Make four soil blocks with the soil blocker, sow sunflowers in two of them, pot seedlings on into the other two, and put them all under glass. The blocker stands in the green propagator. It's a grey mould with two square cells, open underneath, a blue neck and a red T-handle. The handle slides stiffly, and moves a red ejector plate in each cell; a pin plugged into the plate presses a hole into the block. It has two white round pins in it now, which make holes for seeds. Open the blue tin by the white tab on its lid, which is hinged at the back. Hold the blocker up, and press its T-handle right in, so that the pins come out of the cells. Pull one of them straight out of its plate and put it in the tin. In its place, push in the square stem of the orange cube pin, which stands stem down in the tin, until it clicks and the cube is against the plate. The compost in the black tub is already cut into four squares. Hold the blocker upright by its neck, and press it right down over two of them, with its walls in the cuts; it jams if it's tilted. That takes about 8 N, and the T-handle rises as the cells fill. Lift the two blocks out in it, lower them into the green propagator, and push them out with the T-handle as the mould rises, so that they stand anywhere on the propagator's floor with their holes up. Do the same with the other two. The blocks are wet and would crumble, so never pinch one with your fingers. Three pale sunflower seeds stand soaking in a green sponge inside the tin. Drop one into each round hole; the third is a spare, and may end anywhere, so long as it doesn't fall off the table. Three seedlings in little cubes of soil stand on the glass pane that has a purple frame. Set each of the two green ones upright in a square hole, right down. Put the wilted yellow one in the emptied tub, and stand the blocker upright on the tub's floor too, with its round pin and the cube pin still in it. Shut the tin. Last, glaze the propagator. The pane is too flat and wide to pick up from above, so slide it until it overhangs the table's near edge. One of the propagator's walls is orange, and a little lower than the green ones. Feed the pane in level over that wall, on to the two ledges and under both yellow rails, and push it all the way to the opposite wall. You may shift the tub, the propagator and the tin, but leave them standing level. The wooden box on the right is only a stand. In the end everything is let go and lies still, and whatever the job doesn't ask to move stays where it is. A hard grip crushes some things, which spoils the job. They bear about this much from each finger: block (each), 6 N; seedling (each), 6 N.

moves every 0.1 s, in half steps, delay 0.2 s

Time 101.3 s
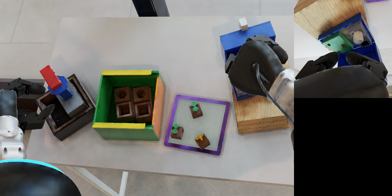C561 R512682351523583551408501539015e523640280 L400690348568557547447493585036e399671275

hold
hold
hold
hold
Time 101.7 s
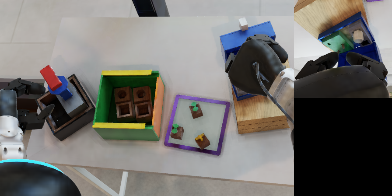C561 R512682351523583551408502539015e523640281 L400690348568557547447493585036e399671275

hold
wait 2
R502510500
R502516502
R502518502
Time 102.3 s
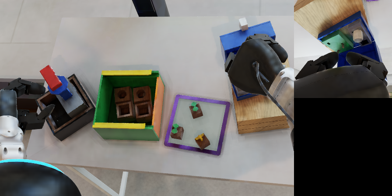C561 R512682351523583551408502539015e523640281 L400690348568557547447493585036e399671275

R502512502
R502512502
R502514502
R502518502
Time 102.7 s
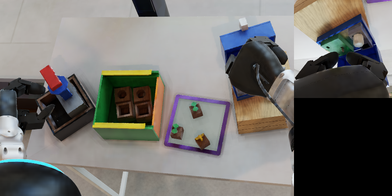C561 R512684351523583551408501539015e522642282 L400690348568557547447493585036e399671275

R502516500
R502510500
R502504500
hold
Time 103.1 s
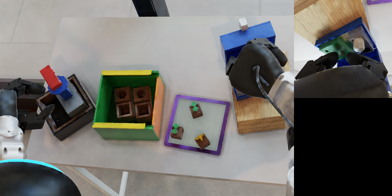C561 R512687352523583551408501540015e521643282 L400690348568557547447493585036e399671275

hold
R500502498500498500483
R500502498500498500483
R498502498500500500489
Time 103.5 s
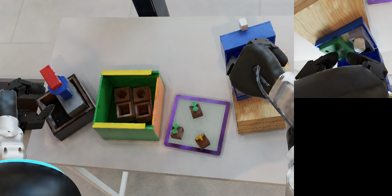C561 R512687352523583551408501540014e521644283 L400690348568557547447493585036e399671275

hold
hold
hold
hold
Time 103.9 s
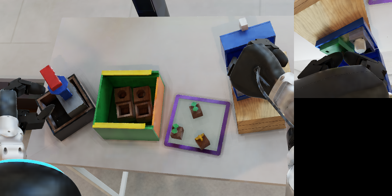C561 R512687352523583551408501540002e521644282 L400690348568557547447493585036e399671275

hold
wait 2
R500494500
R500486500
R495472497
